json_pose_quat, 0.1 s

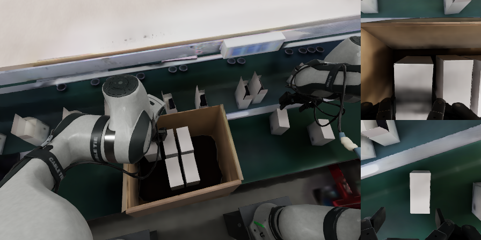R 412 -518 176, -1 1 -100, -34 -94 -1, 81. L 361 108 227, 0 -1 -100, -2 -100 1, 49. Camera 127 42 852, 44 -9 -89, -21 -98 0
{"right": {"position": [0.412, -0.518, 0.176], "rotation": [0.005, -0.985, 0.172, 0.006], "gripper": 0.081}, "left": {"position": [0.361, 0.108, 0.227], "rotation": [0.006, 1.000, -0.008, 0.000], "gripper": 0.049}}

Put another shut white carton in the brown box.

{"right": {"position": [0.413, -0.526, 0.176], "rotation": [0.002, -0.987, 0.164, 0.004], "gripper": 0.080}, "left": {"position": [0.361, 0.107, 0.222], "rotation": [-0.002, 1.000, -0.002, 0.003]}}
